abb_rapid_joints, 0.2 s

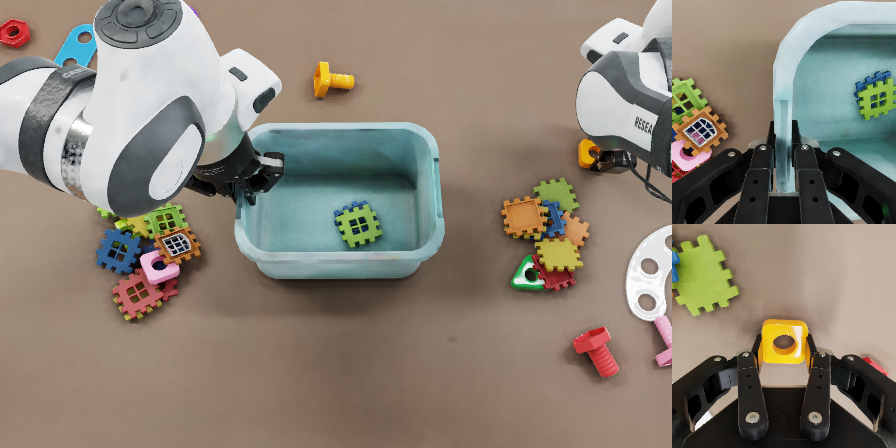R joints 3 24 0 -108 0 131 -83, 627 -359 14, -2 -2 -100, 100 -3 -2, 43. L joints -20 4 -12 -124 -7 131 -28, 489 130 101, 1 -12 -99, 7 -99 12, 14. Camera 150 0 856, 38 2 -93, 6 -100 1
T_ROB_R: MoveAbsJ [3.4,23.9,0.4,-107.7,-0.4,131.1,-83.2], vmax, fine, tool0;
T_ROB_R: g_MoveTo 42.8;
T_ROB_L: MoveAbsJ [-20.0,3.7,-11.8,-123.7,-6.8,130.8,-28.1], vmax, fine, tool0;
T_ROB_L: g_MoveTo 14.3;

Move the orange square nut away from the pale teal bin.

T_ROB_R: MoveAbsJ [3.7,23.2,0.3,-109.5,-0.9,132.7,-82.7], vmax, fine, tool0;
T_ROB_R: g_MoveTo 58.5;
T_ROB_L: g_MoveTo 0.1;
